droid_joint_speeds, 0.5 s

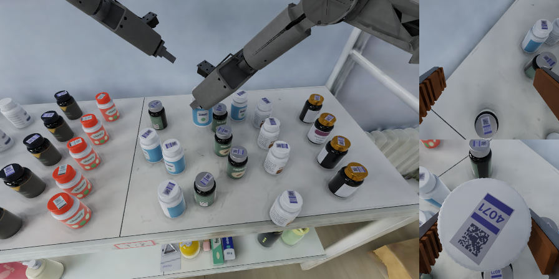R joints 35 91 -47 108 62 -5, 562 20 168, 37 52 -77, 82 -58 0, 50. L joints -43 86 -36 -114 70 13, 674 121 224, 45 -51 -73, -75 -67 0, 66. Base. Head 0 49. Camera 185 1 453, 66 0 -75, 1 -100 0

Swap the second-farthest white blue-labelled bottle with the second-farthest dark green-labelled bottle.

[-0.08, 0.17, 0.16, -0.04, -0.05, -0.03, 0.46, 0.00, 0.00, 0.00, 0.00, 0.00, 0.00, 0.03, 0.000, 0.000, 0.000, 0.00, 0.00]
